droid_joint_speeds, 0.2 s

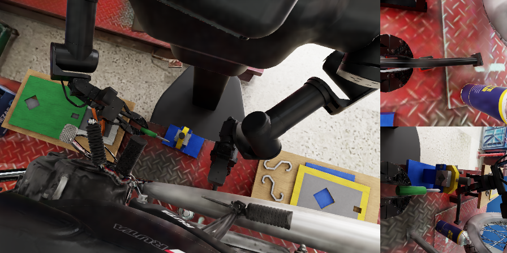R joints 36 -26 -5 -93 15 -34 57, 173 -167 116, 21 80 -56, 98 -13 18, 18. L joints 20 24 -32 -115 49 44 58, 227 142 49, 42 12 -90, -1 -99 -14, 18. Camera 246 31 926, -16 -5 -99, -30 95 0

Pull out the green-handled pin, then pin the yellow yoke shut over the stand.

[0.40, 0.05, -0.17, -0.92, -0.06, 0.55, 0.15, 1.00, 0.00, 0.00, 0.00, 0.00, 0.00, 0.00, 0.00, 1.00]
